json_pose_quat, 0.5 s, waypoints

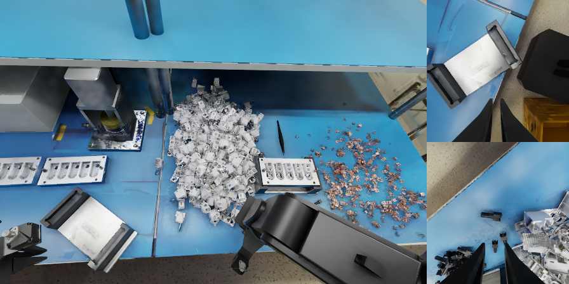R 499 -216 36, 15 -7 -99, 62 79 3, 23. L 452 205 133, 11 -32 -94, -94 -34 0, 9. Camera 432 -68 553, 50 -10 -86, -7 -99 8
{"right": {"position": [0.499, -0.216, 0.036], "rotation": [0.081, 0.326, 0.942, -0.010], "gripper": 0.023}, "left": {"position": [0.452, 0.205, 0.133], "rotation": [0.101, 0.808, -0.564, 0.141], "gripper": 0.009}}

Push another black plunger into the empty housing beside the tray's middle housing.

{"right": {"position": [0.502, -0.218, 0.025], "rotation": [0.080, 0.325, 0.942, -0.019], "gripper": 0.022}, "left": {"rotation": [0.101, 0.808, -0.563, 0.141]}}
